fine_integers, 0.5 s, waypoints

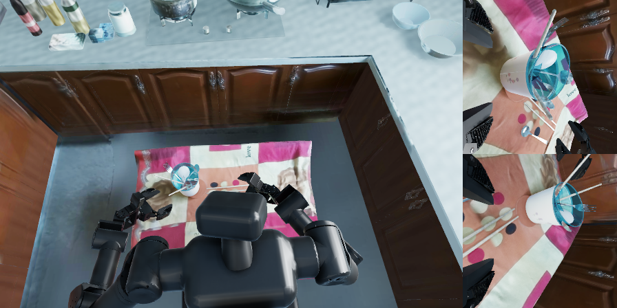R 401 -9 90, 45 72 -53, 84 -54 -1, 82. L 371 296 91, 55 -65 -52, -76 -65 1, 82. Camera -87 8 1336, 47 -2 -88, -8 -100 -2
40085,-872,9047,-21104,-11441,-11591,8240,37139,29570,9106,22097,-10130,12311,8240

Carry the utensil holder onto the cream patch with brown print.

43997,13257,6488,-16962,-15012,-9763,8240,42566,27936,6600,18817,-13376,10902,8240
